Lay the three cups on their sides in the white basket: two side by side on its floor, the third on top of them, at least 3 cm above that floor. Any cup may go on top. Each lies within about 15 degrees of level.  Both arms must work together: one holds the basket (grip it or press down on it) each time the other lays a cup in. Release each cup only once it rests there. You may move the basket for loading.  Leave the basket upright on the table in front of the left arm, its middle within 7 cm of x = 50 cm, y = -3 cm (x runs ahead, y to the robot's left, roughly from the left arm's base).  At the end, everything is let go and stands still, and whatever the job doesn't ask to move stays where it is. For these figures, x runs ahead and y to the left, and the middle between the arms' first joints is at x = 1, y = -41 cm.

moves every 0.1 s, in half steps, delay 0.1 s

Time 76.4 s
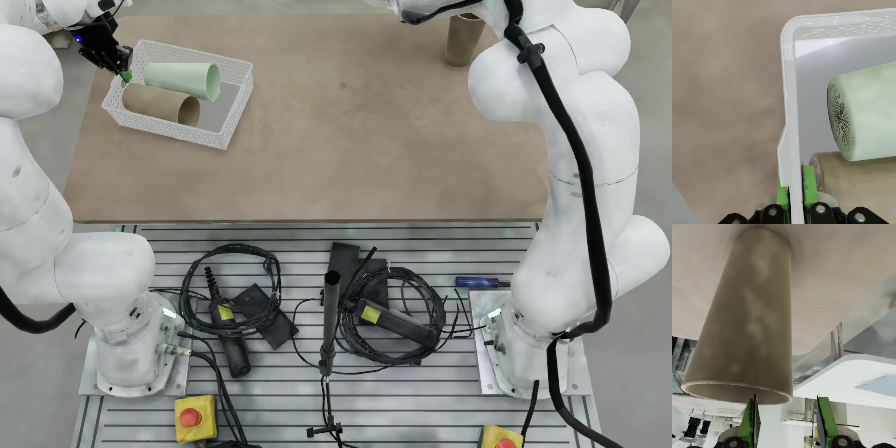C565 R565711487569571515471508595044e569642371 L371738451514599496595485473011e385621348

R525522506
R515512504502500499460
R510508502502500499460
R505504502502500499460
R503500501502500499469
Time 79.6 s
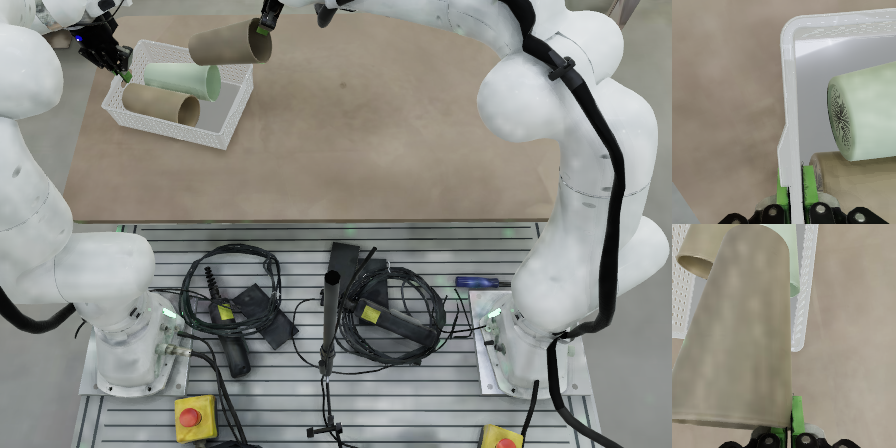C565 R453703449458590508514498599007e565635360 L371738451514599496595485473011e385621348

R401538479500508524494
R421540485499506518494
R454532494500504509494
R470524500
R488512503
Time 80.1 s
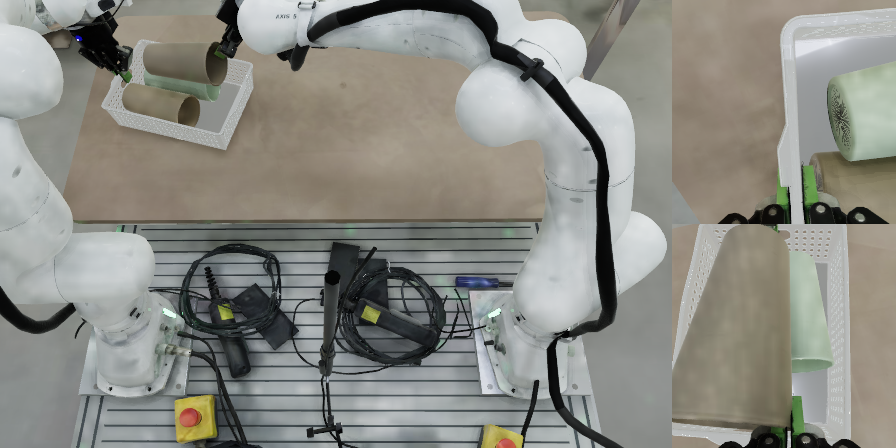C565 R433713444444582510520501598007e558641363 L371738451514599496595485473011e385621348

R497504503
hold
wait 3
R495510502
R489520505
R477536508499502503494
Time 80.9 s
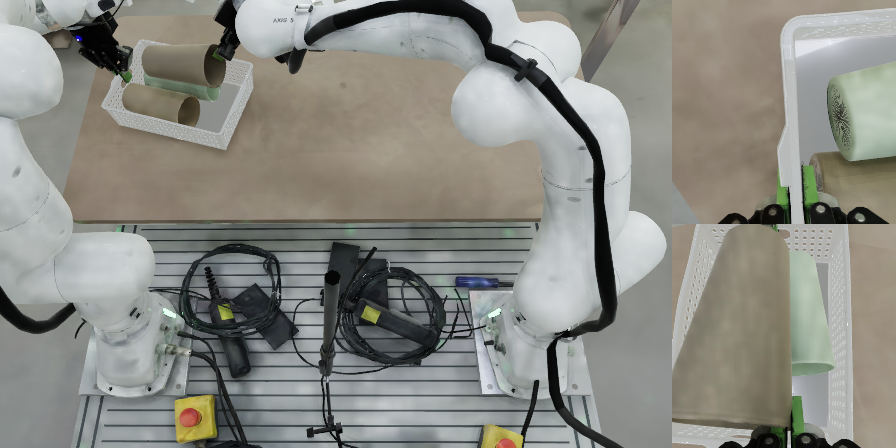C565 R431715444444582510520501598007e557642364 L371738451514599496595485473011e385621348

R470544511
R470542511
R472532510
R480522509
R485520507
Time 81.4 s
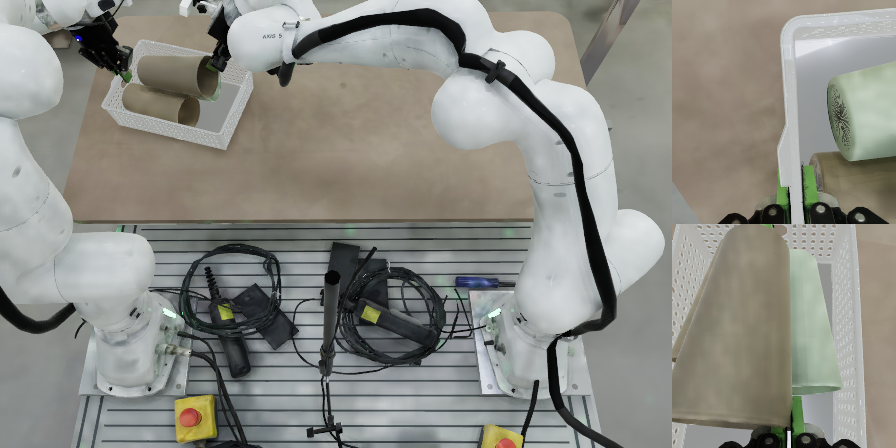C565 R425725446443581511521502598007e552650367 L371738451514599496595485473011e385621348

R492516506
R497514503
R500512500
R499510498
R499508498500500500514
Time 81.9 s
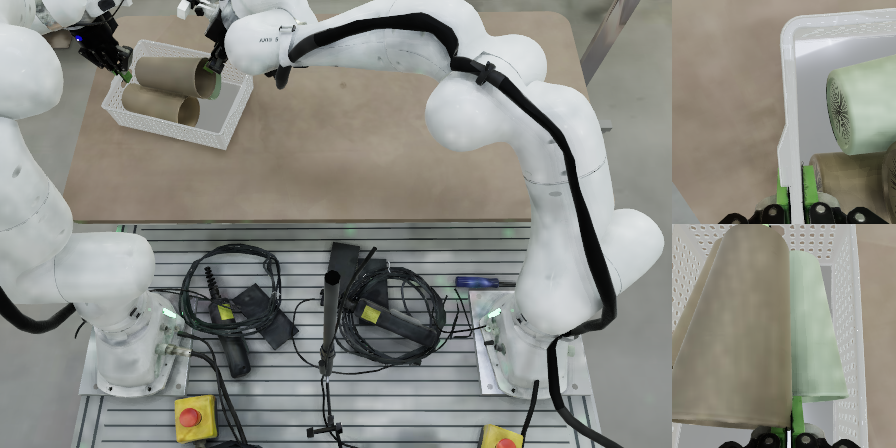C565 R423726447443581511521502598007e550652368 L371738451514599496595485473011e385621348

R499506498500500500513
R499506498500500500512
hold
hold
hold
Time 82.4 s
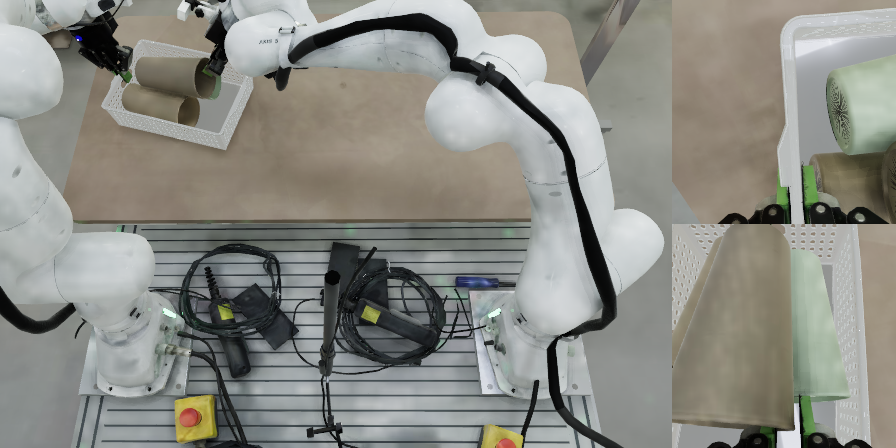C565 R423727447443581511521502598019e551652368 L371738451514599496595485473011e385621348

hold
R511488500
R519474498
R538448492
R548434485
R552434483
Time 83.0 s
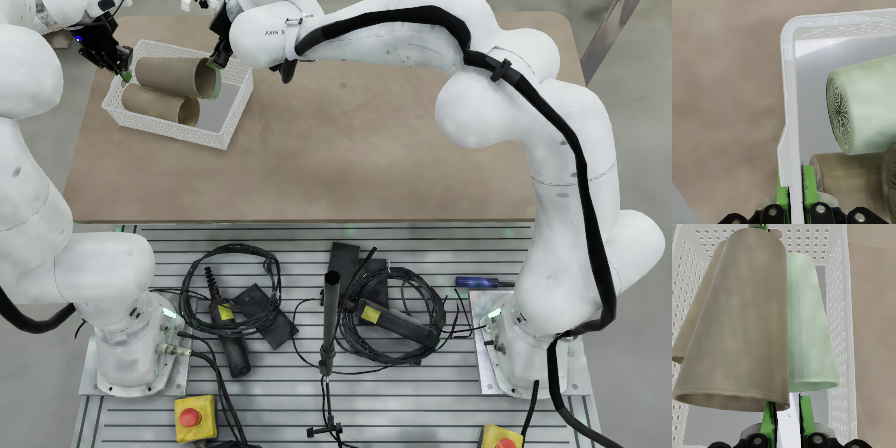C565 R428720447443581512521501598019e554647366 L371738451514599496595485473011e385621348

R546442486
R535456489500498500540 L500500500500500500514
R529464491500498500540 L500502500500500500510
R520476491500500500540 L498494501500500500510
R515486493498500501540 L498488501
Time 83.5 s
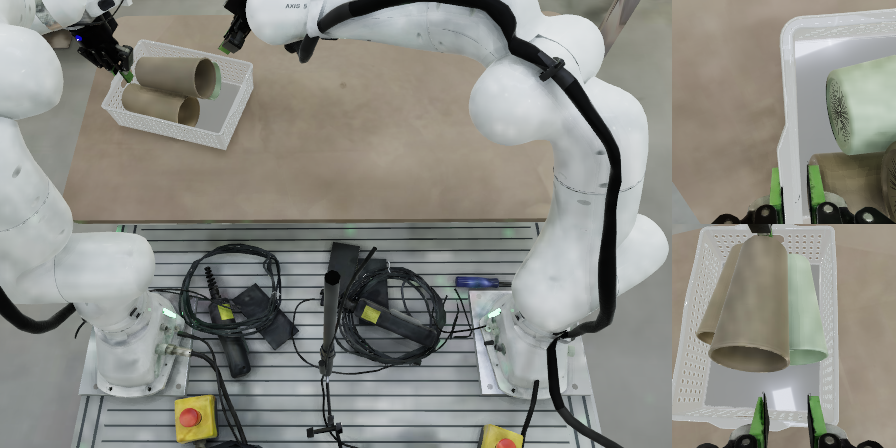C565 R438706445443581512521501598036e562637360 L372738451514599496595485473020e385621348

R506494495498498501540 L494472501
R501500497500498500538 L489462500
R499500498500500500529 L481446502
R498500496500500500520 L479438503
R502500499500500500510 L476436504496500502540
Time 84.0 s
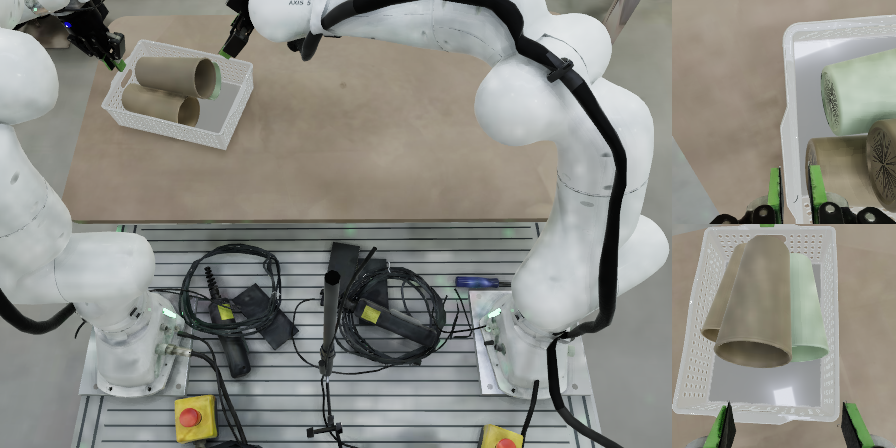C565 R439705444443581511521501598082e564635359 L370728452515599497595485473021e385620345

L474440505496500502540
L478460505498500501540
L484476503498500501540
L493494499498500501540
L496498502499500503537
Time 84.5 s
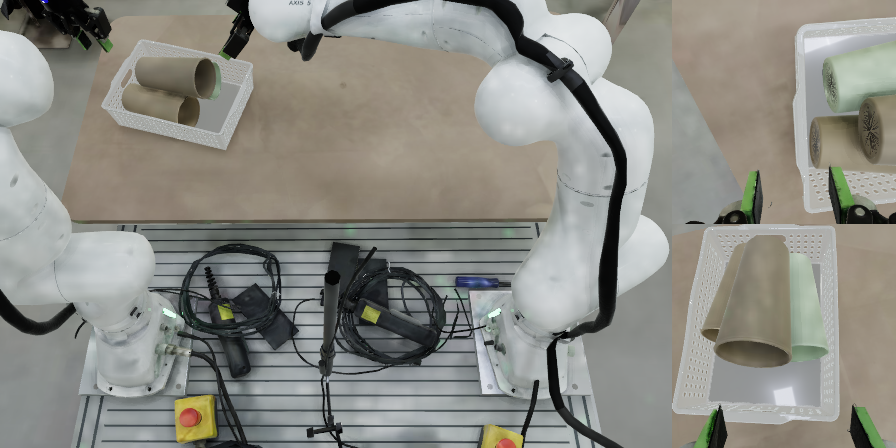C565 R439705444443581511521501598088e564635359 L365716453515599496595485473054e385619343

L496504502501500502528
L498504501501500502520
L497504499500500500511
hold
hold
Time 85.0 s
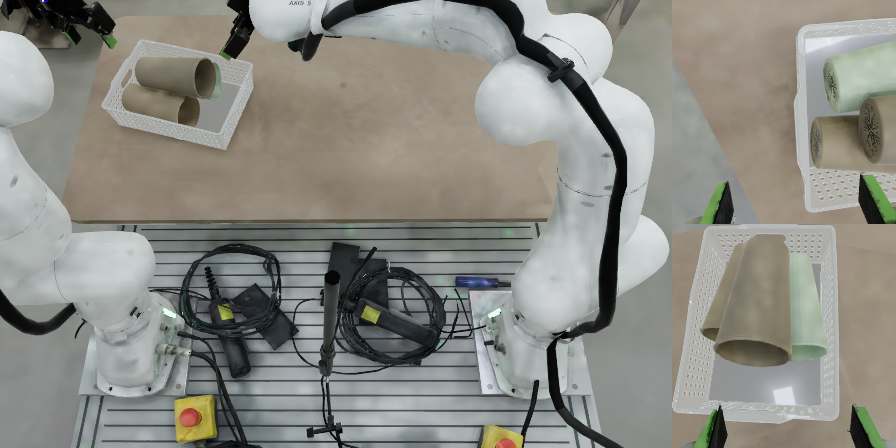C565 R439705444443581511521501598088e564635359 L365716453514599496595485473087e385619343

hold
hold
hold
hold
hold
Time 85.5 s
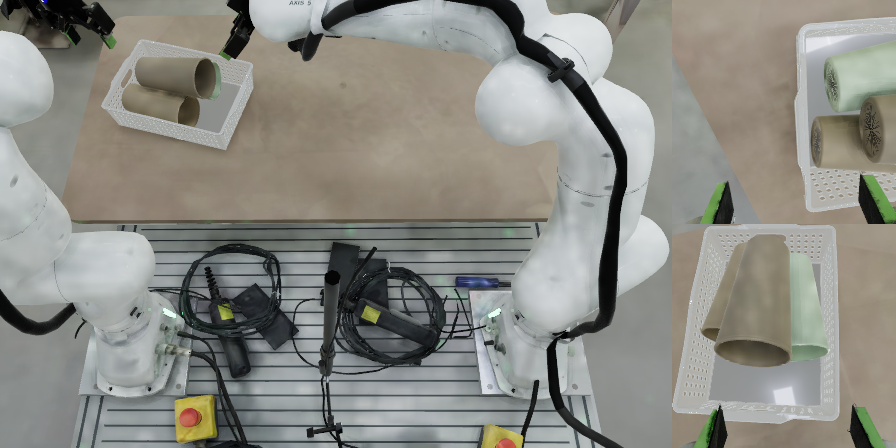C565 R439705444443581511521501598088e564635359 L365716453515599496595485473087e385619343

hold
hold
hold
hold
hold
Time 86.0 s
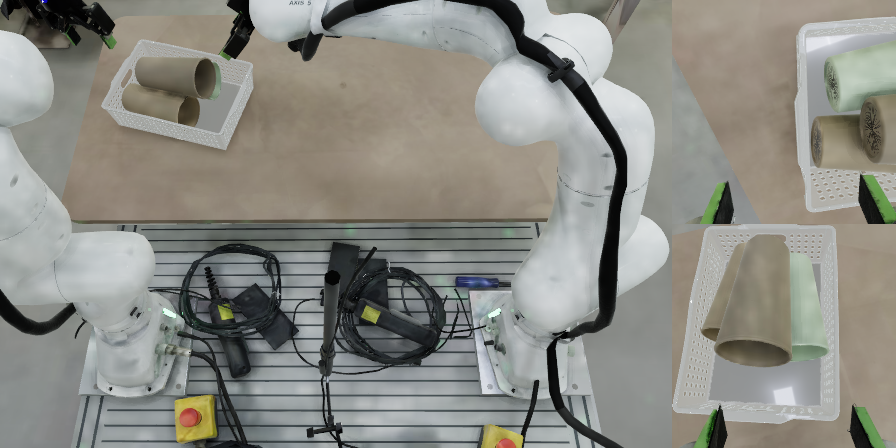C565 R439705444443581511521501598088e564635359 L365716453515599496595485473087e385619343

hold
hold
hold
hold
hold
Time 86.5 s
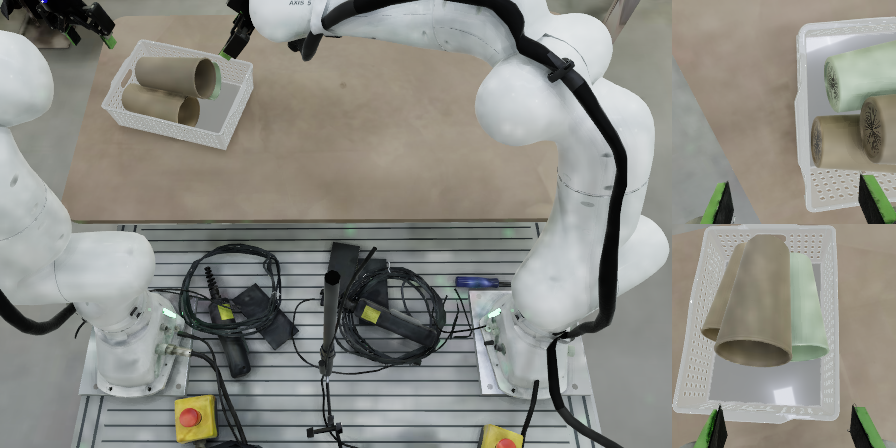C565 R439705444443581511521501598088e564635359 L365716453515599496595485473087e385619343

done
